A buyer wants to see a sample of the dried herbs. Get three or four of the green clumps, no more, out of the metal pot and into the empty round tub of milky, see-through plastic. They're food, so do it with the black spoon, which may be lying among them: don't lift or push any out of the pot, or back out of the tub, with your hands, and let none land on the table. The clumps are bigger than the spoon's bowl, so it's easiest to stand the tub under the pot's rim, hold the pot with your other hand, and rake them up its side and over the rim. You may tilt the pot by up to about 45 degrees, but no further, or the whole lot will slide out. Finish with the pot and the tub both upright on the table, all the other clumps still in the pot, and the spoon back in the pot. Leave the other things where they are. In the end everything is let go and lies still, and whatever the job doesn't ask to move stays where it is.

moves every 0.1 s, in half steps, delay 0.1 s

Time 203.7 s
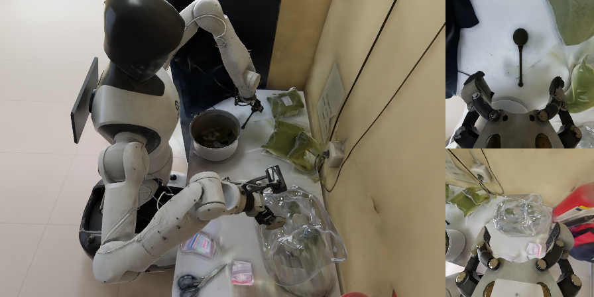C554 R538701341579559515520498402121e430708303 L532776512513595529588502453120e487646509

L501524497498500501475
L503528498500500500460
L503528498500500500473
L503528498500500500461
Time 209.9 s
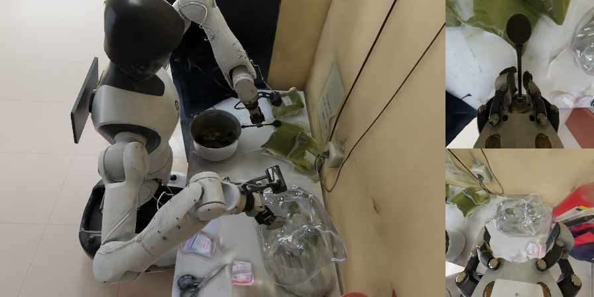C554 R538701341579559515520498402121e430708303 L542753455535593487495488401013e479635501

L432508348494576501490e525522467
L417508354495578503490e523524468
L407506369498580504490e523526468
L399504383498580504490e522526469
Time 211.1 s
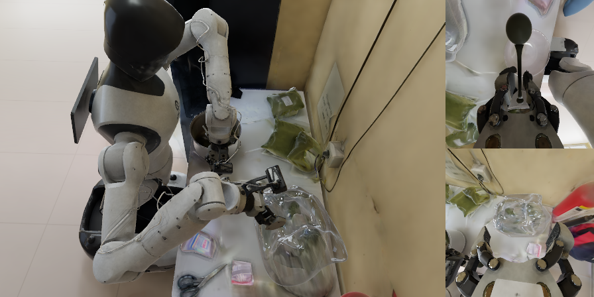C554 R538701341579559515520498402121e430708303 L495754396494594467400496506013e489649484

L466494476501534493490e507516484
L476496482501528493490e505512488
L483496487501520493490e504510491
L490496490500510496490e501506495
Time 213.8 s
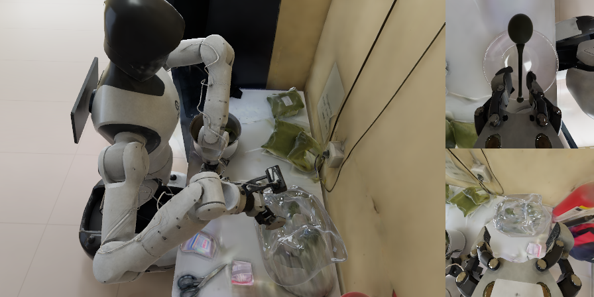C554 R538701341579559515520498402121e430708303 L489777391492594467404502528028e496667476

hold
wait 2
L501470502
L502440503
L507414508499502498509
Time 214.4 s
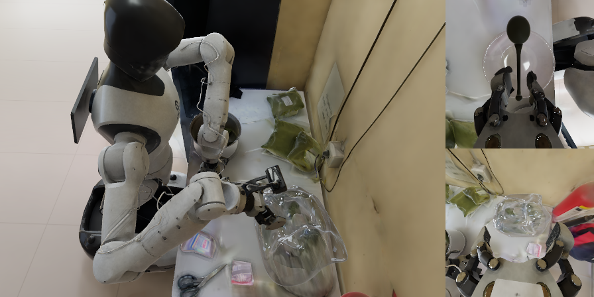C554 R538701341579559515520498402121e430708303 L489772391492594467404501527029e495663479

L508406514501502497509
L512400516501500497513
L511400519499500498509
L511398519499500498514
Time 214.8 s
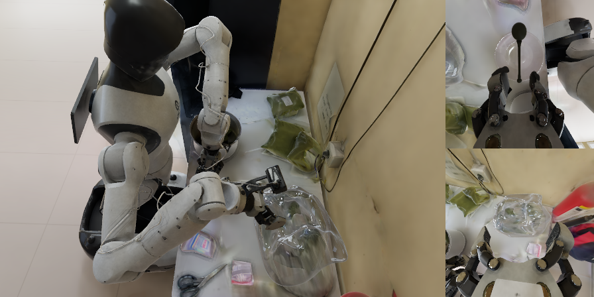C554 R538701341579559515520498402121e430708303 L490753395492594468404501528044e492653486

L511400519499500498510
L508440509499502498505
L505480501e485476502
Le490484494
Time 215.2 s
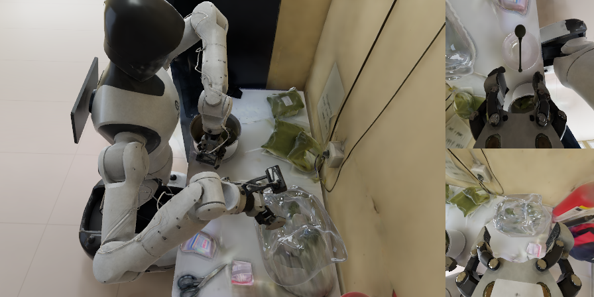C554 R538701341579559515520498402121e430708303 L491740397491594467404501529053e489646492

L505500501
hold
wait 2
L504504507502498499500e497496502
L510512526505492501500e494492506
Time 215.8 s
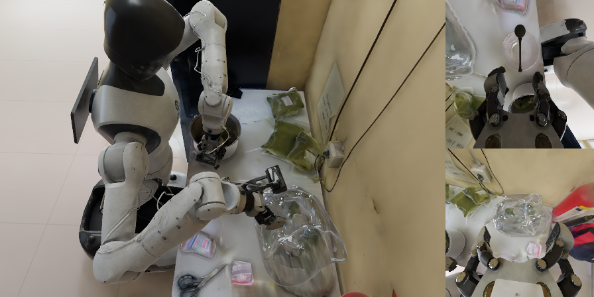C554 R538701341579559515520498402121e430708303 L492740397492594468404502528053e487644492

L518526552509484504500e489484513
L530536577515476505500e485478518
L539540600518470508500e480472521
L544540618518462508500e474468527
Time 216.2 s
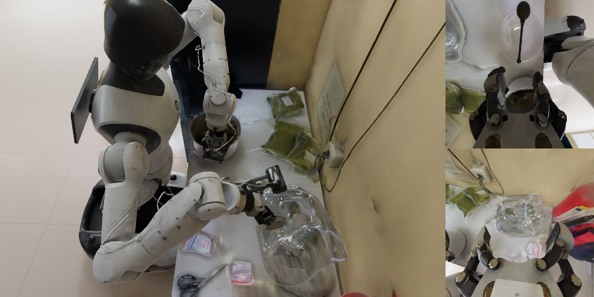C554 R538701341579559515520498402121e430708303 L497747412492597475401495512053e484640495

L544536634519454510500e468466529
L541530645518448511500e463464532
L539524648515442510500e458464535
L530516649512438509500e456466536
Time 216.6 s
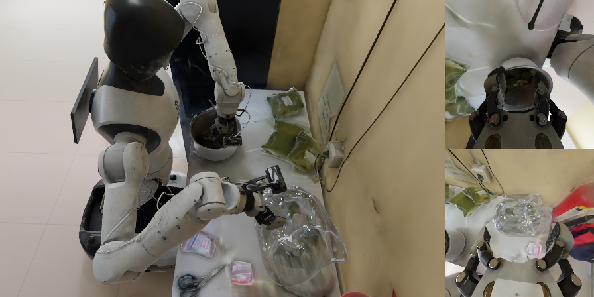C554 R538701341579559515520498402121e430708303 L505754442491598484404487475053e478634501

L522508644507436508500e453466538
L513502635504434507500e451470539
L504498624501434506500e450474538
L500496608498438504500e453478534
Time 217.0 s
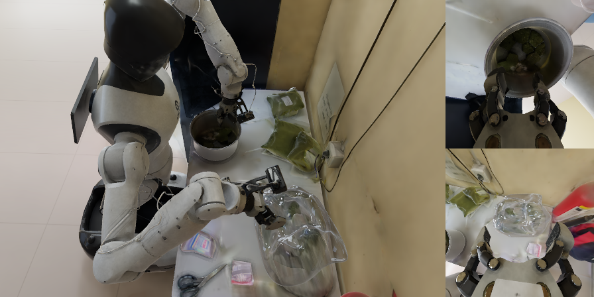C554 R538701341579559515520498402121e430708303 L507755468493598483423484438053e470629507

L496494594495442503500e456482532
L492494578495450503500e461486529
L491496561497458502500e469490522
L492498542497468502500e477494516
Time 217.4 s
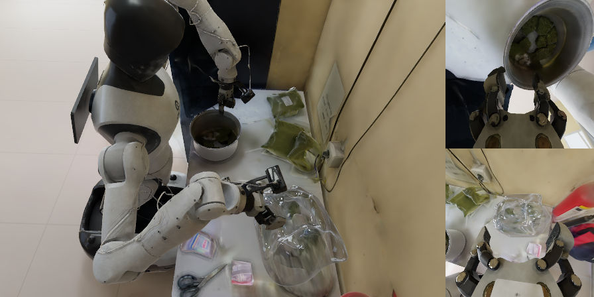C554 R538701341579559515520498402121e430708303 L505754488499597478457479412053e461625514

L495498524496482500500e485496511
L498500508497494499500e493498504
hold
hold
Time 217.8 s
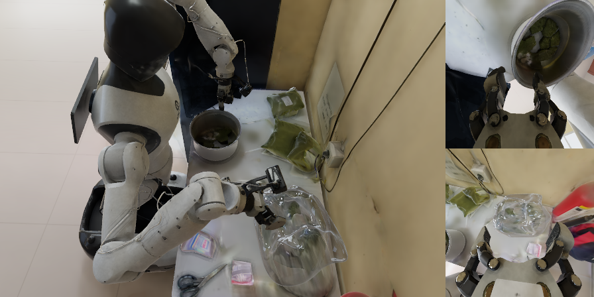C554 R538701341579559515520498402121e430708303 L504754491500597476464478410053e459624515

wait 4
R499502498e497496499
R494506497495500503500e491484496
R487512494488500507500e486464492
R483518494483498510500e480446489
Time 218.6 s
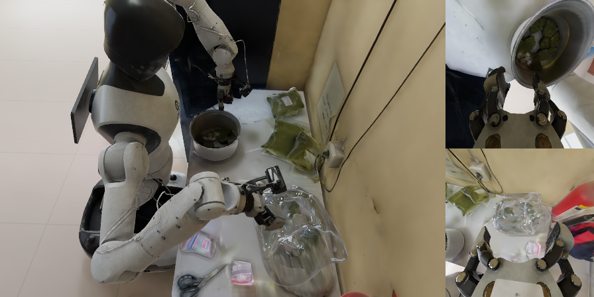C554 R537702341578561514520496402121e429705302 L504754491500597476463478410053e459624515

R480524497478496515500e480428489
R478530506474492519500e484412493
R477534516471488521500e493400499
R476546534467484523500e507390508
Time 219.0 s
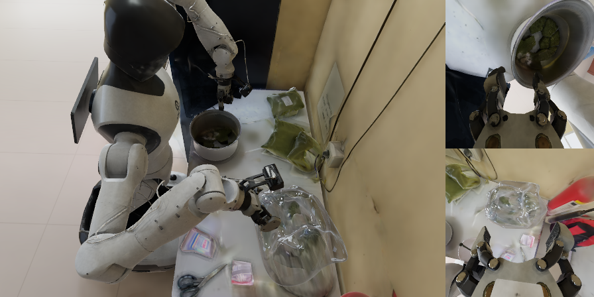C554 R533707342569572506527482406121e426687301 L504754491500597476464478410053e459624515

R474554547466480526500e522384518
R470564565467474530500e543384531
R466576582466468533500e563388542
R457588594468464537500e582398555
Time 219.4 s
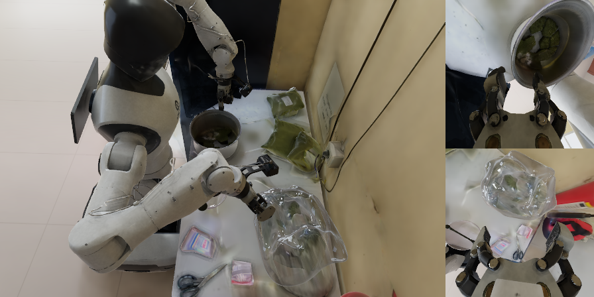C554 R528716352556583499544469416121e432668305 L504754491500597476464478410053e459624515

R446600602472462539500e595414566
R435608608476460539500e605434576
R419612608479458540500e607454582
R404608603482460540500e606472585
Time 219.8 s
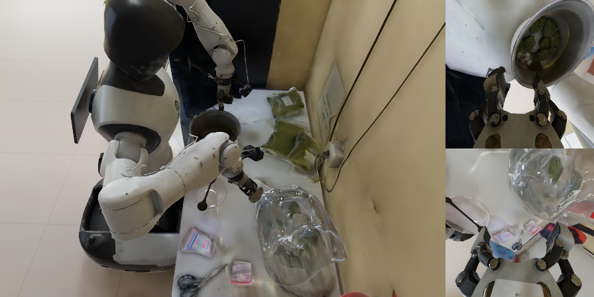C554 R515738375530595494576472441121e452651321 L504754491500597476464478410053e459624515

R395600594485462538500e600488586
R393590584490464535500e588502581
R397574570494468533500e574510573
R411558553495474528500e558514561
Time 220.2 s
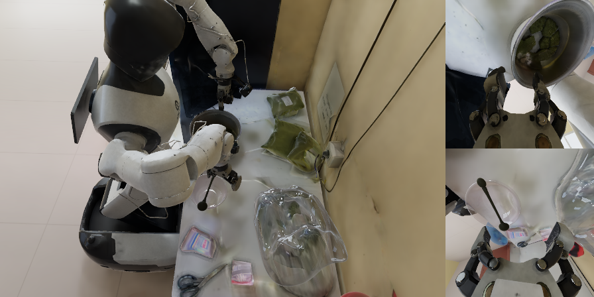C554 R498754390510599491591488460121e468648335 L504754491500597476464478410053e459624515

R430542540497482520500e543514547
R457524525498488513500e526512529
R481510511499494505500e511506512
R494502506
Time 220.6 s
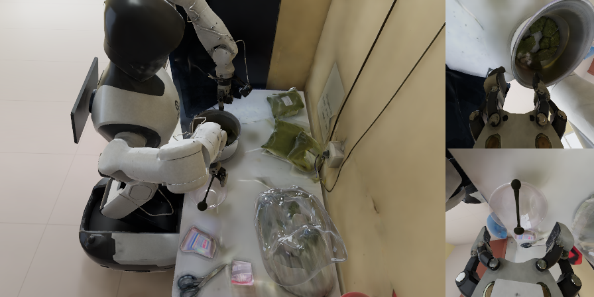C554 R486761397498599489596498472121e476650343 L504754491500597476464478410053e459624515

hold
hold
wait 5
R498512501502500499476 L501530502500500500495
R498522501502500499476 L500560504500500500495
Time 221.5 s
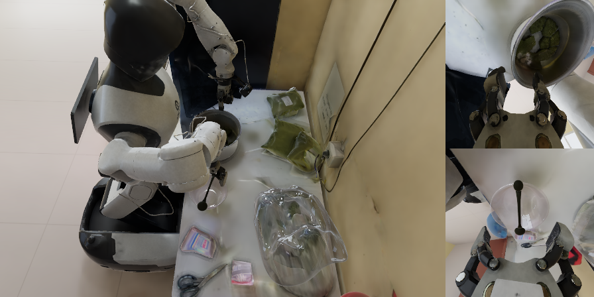C554 R486761398499599489596498471112e477651344 L505756491501597476463478410052e461625515

R495522499500500500486 L495558503
R496524500500500500474 L496550500
R496530500503498501476 L502550499
R496532500503498501462 L498542501
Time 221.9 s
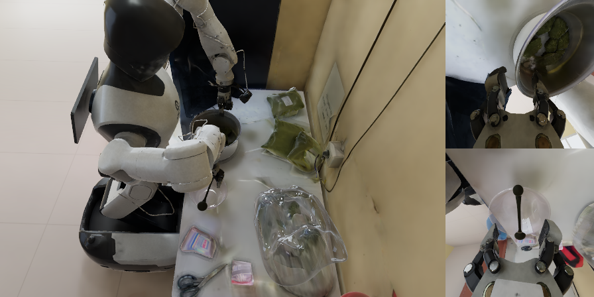C554 R486766398499600490596498472081e479653345 L504766491501597476463478410049e468630516

R496532500503500501474 L498530501
R496532500502500499466 L502514499
R497532499500500500478 L502506499
R497528499501500502487
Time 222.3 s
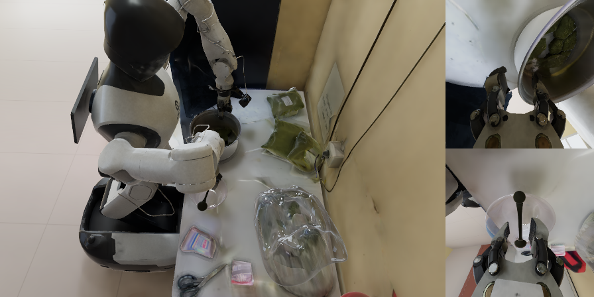C554 R485773398500600492596498472032e482657346 L504771492500597476464477410049e473633516

R499524498
R499512498500500500471 L503500501502500499460
R499504498500500500471 L503500501502500499460
R500500500500500500485 L502500499500500500464
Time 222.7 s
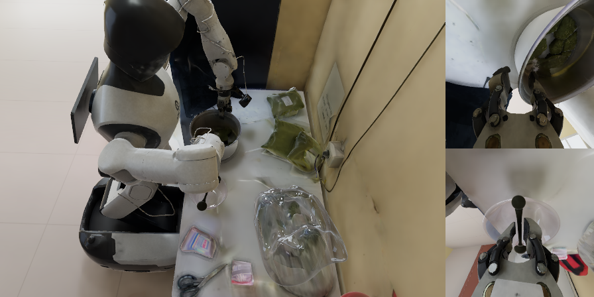C554 R485776398499600492596499472015e483659347 L504771492500597476464478410026e473633516

R500500500500500500488 L500500500500500500483
R500500500500500500488 L500500500500500500493
R500500500500500500488 L500500500500500500493
L500500500500500500493
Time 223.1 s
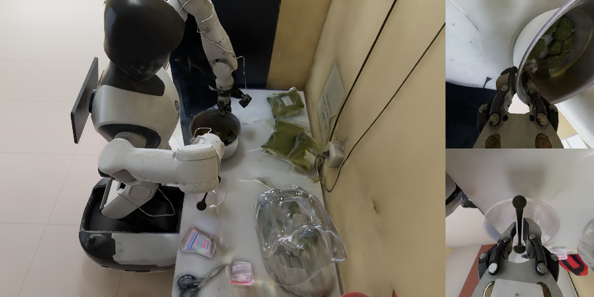C554 R485776398499600492596498472014e483658346 L504771491500597476464478410008e473633516

R500472500
R500444500
R504426502
R505428501
R505438501
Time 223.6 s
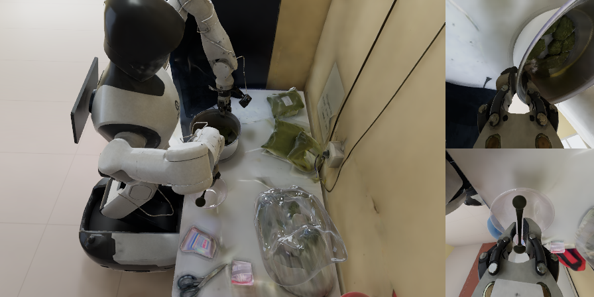C554 R485763398499600492596499472014e477653343 L504771491500597476464478410008e473633516

R503462501
R501470502
R498468501
R503468501
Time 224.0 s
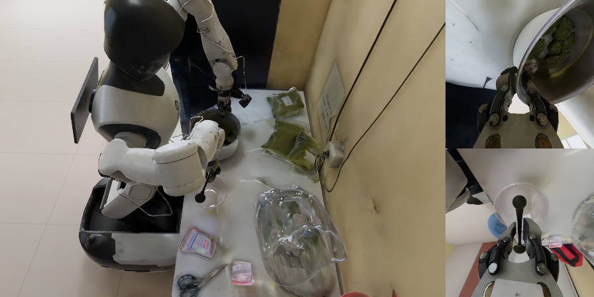C554 R485756398499600492596499472014e473649341 L504771491500597476464478410008e473633516

R503474501
R500478500
R500482500
R500486500
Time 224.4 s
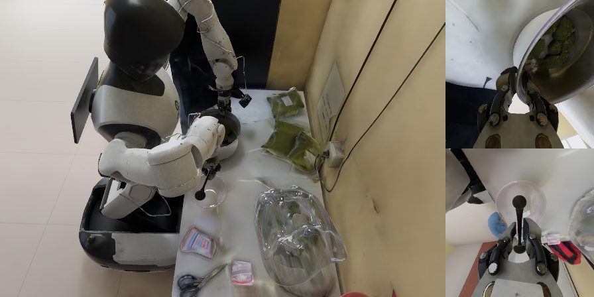C554 R485752398499600492596498472014e470647339 L504771491500597476464478410008e473633516

R500488500
R498488501
R499488503
R500488500
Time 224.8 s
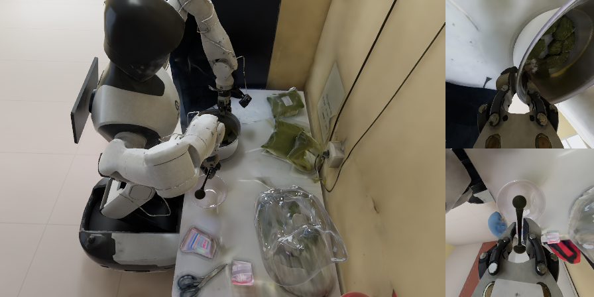C554 R485750398499600492596498472014e469646339 L504771491500597476464478410008e473633516

R500492500
R500496500
hold
hold
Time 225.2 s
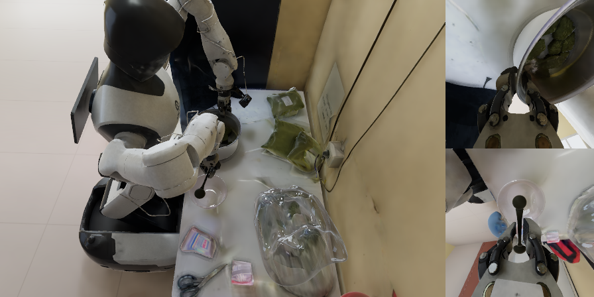C554 R485749398499600492596498472014e469646338 L504771491500597476464478410008e473633515

hold
L504490486500510500493
L509482472500518500493
L514486453500528500493
L517492442500536500493
L515498434498538501493
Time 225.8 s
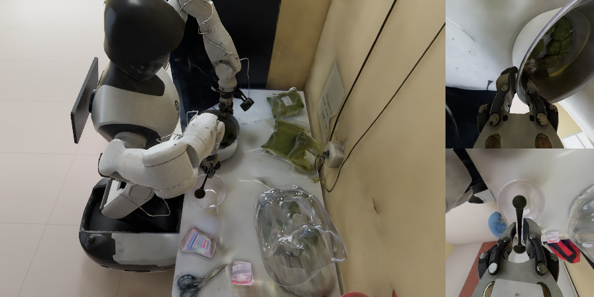C554 R485749398499600492596498472014e468646338 L507769483496597477447479418008e475633511

L513498435498536501493
L512498433497536499493
L511500431497538499493
L508502433498536501493
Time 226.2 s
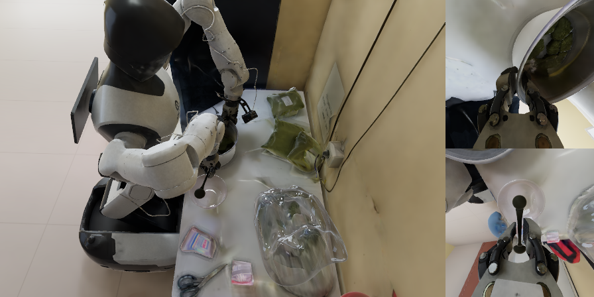C554 R485749398499600492596498472014e468646338 L510769472491597479430478432008e479635504

L505500440500530500493
L504500454500522500493
L502500462498520501493
L503502468498516501493
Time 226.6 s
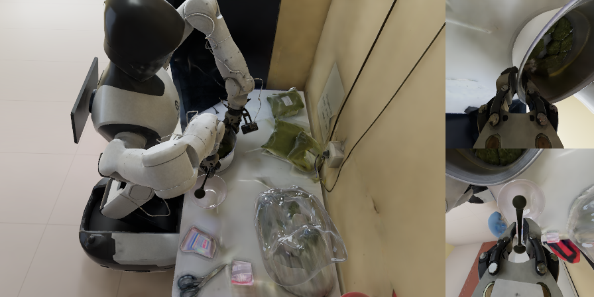C554 R485749398499600492596498472014e468646338 L512769460486597481417479449008e482638496

L502502471498514501493
L501502477498512501493
L499502482498508501493
L498502485500506500493
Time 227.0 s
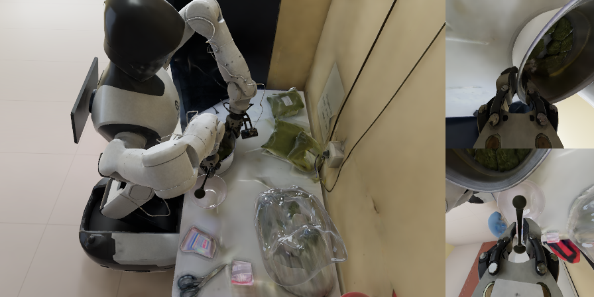C554 R485749398499600492596498472014e468646338 L512770456485597482413478455008e484639494

L498504488500506500493
L499506489
L497506490501504502493
L497506490501506502493
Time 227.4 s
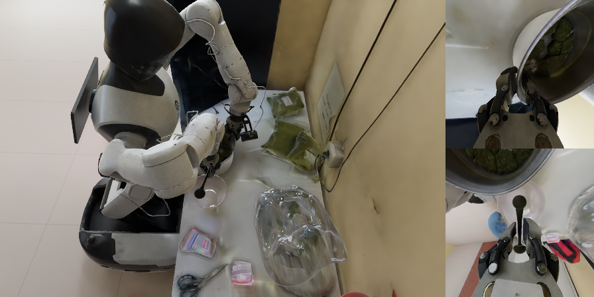C554 R485749398499600492596498472014e468646338 L513770454485597483412479458008e484640492

L496506493
L496504498
L496502498
L497502499
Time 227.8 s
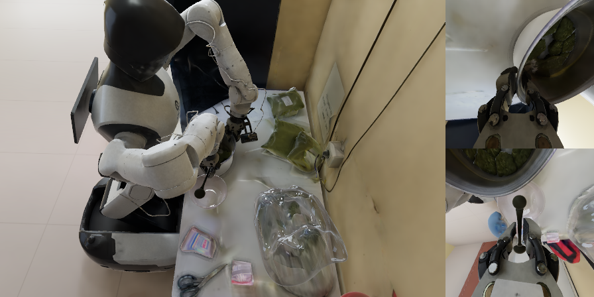C554 R485749398499600492596498472014e468646337 L513771452484597483411478460008e485641491

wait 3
R518488495507494496490 L497500499500500500517
R533478488515488494490 L497500499500500500517
R541474483518490492490 L500498500498500501532
R541474483521490493490 L502496499500500500522
R540474486518490492490 L503466501499500498512
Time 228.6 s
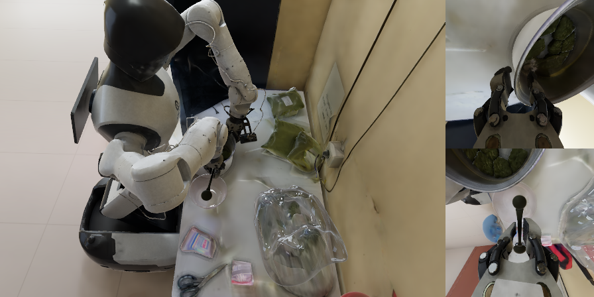C554 R492744395504600505598497482014e462649328 L512771452483597483411478460040e484640491

R540476489518492492490 L502438499
R527484494513494495490 L503448498
R528486496513494495490 L505454493498494497500
R535482496516490491490 L503448489496488498500
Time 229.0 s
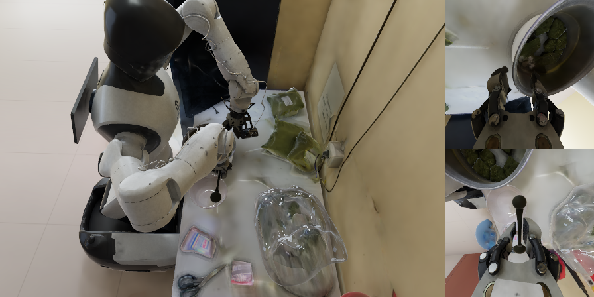C554 R497740393507598516599494489014e456653320 L512761452484597482412478458042e479635493

R540478498517490490490 L511448480491480492487
R540478502517490490490 L516460475489472488487
R540480505519490489490 L514464471488470491489
R539482508519490489490 L514464471486470492495
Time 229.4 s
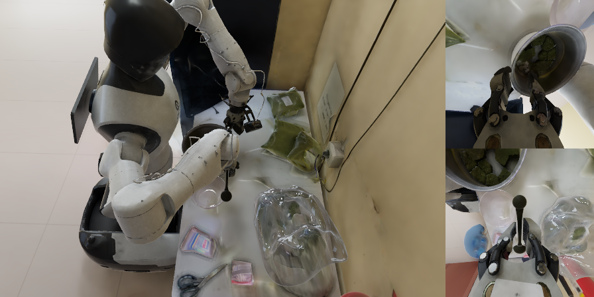C554 R504736393512595528599489496014e453657316 L515753448493596474418480446030e474630496

R539484508517490490490 L514462471485468490500
R538484510517490490490 L512460472485468490500
R537484513519490489490 L510456473484470493500
R537484513518490487490 L511454475483472494500
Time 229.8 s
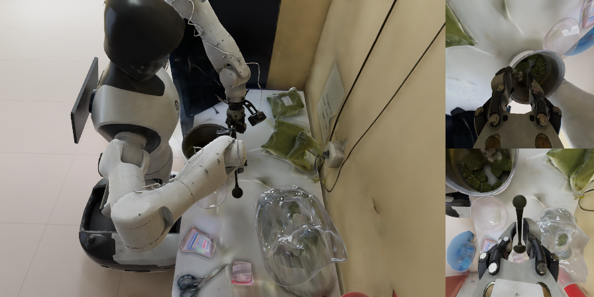C554 R513732396517589543598480503014e452663312 L518745442508593463434477428027e468626500

R537486513516490488490 L514452476480472493500
R537486516516490488490 L514450476480470493500
R537488520516490488490 L512448477479470496500
R534490524518490487490 L510446478479472496500
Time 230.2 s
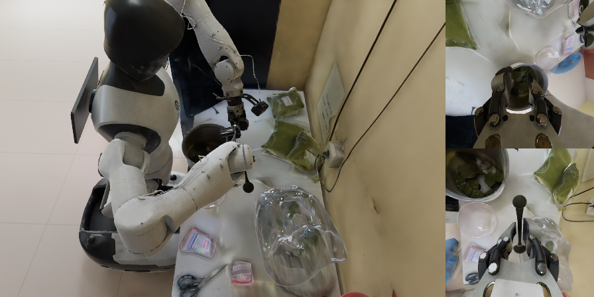C554 R520729399521581555595470508014e453667311 L521735437521586453451468419027e462623505

R535492529517490486490 L511444480477474497500
R534494531515492487490 L509444479477474497500
R532494532514492488490 L509446483477476497500
R526496529513492490490 L504452486480482497500
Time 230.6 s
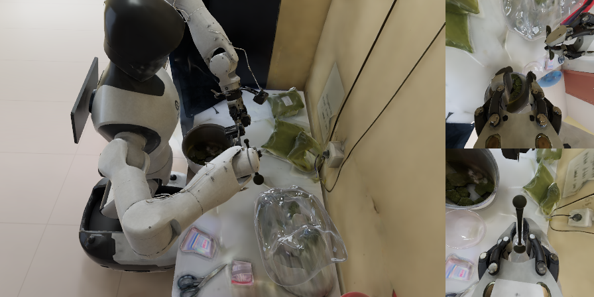C554 R527727405525571566590458510014e456670312 L523724433533577446466456417027e457622510

R523498524509494492490 L503460489486484499500
R512502514504498495490 L501478493493492499500
R509502511504498495490 L501480495492494498500
R510500513504496495490 L501478495490492499500
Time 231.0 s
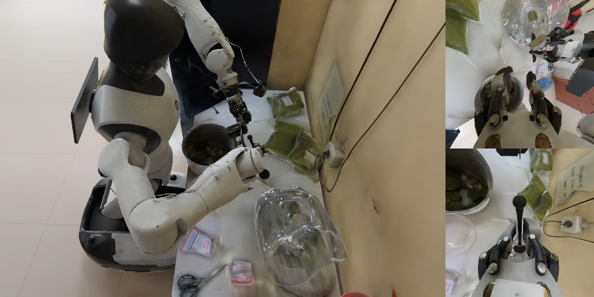C554 R530727409526566570588454511014e459671313 L524719431539572443473450418027e454622514

R511500512505498497490 L501478495493492499500
R511500512505498497490 L502484496493494499500
R508502509 L501486495495496499500
R507500508501498497490 L500488496496496500500
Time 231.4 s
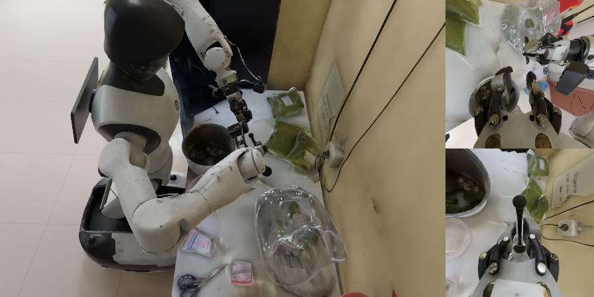C554 R531726411527564572587452511014e460672313 L524716430541570442477446419027e453622515

R507500508502498496490 L501486497496496500500
R507500508 L501486497495496499500
R507502508503498498490 L501488497495496499500
R506500506 L499492498
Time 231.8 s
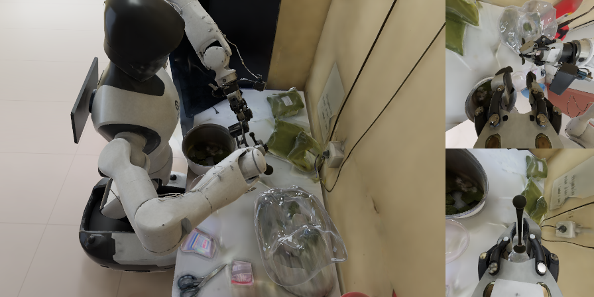C554 R533726412527561574586449511014e461672314 L525714430544568441479443420027e452622516

R503504501 L499494498
hold
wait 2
L507512484497502499500
L515524470496502500500
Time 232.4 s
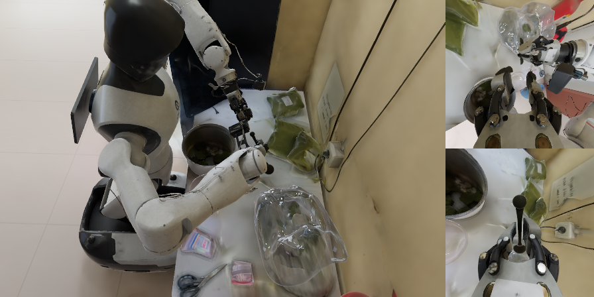C554 R533726412527561574586449511014e462673314 L525713428544566440479442421027e454622515

L516532468496502500500
L514528471
L510522481
L509516483498502501500
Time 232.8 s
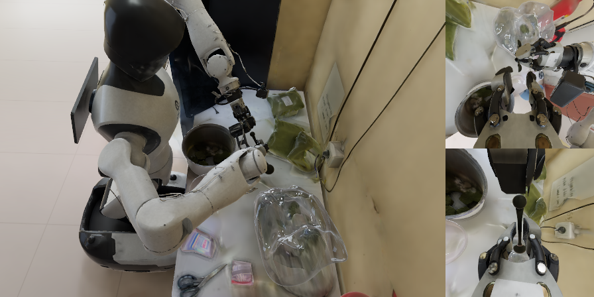C554 R533726412527561574586449511014e462673314 L528719423544565438478441422027e460623511

L510512485
L509512488
L507506492
L505506493
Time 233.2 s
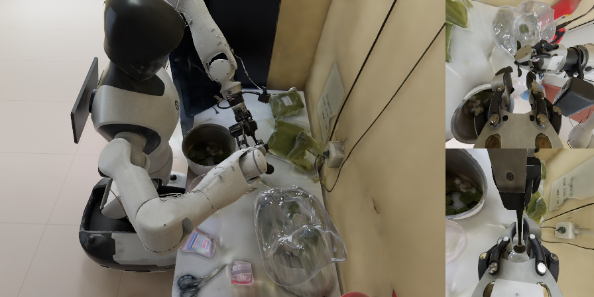C554 R533726412527561574585449511014e462673314 L530721421543565437478440423027e463625508

L505506493
L504508491
L505506493
L505506493
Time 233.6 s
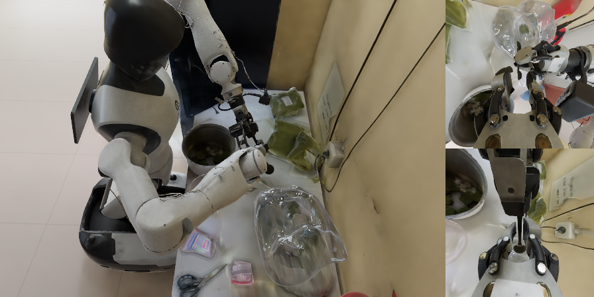C554 R533726412527561574585449511014e462673314 L530722419543565437478440423027e465625507

L505504493
L502502496500500500473
L502500499500500500473
L502500499500500500486
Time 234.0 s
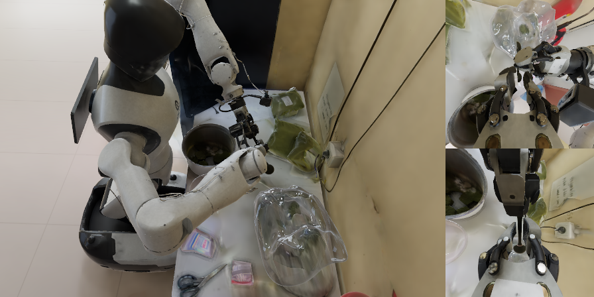C554 R533726412527561574585449511014e462673314 L531723419543565437478441423011e466625506

L501500497498500501492
L501500497498500501492
L499500498500500500492
hold
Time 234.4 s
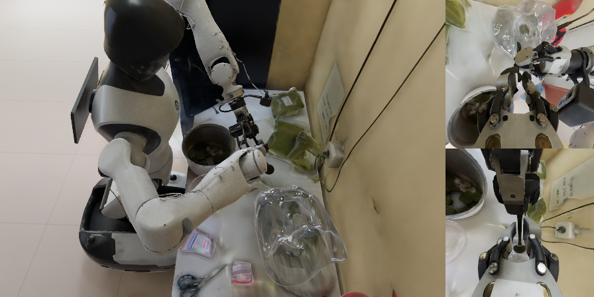C554 R533727412527561574585449511014e462673314 L531723419543565437478440423008e466625506

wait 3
R498498501500500500521
R498498501500500500521
R500500500500500500517
hold
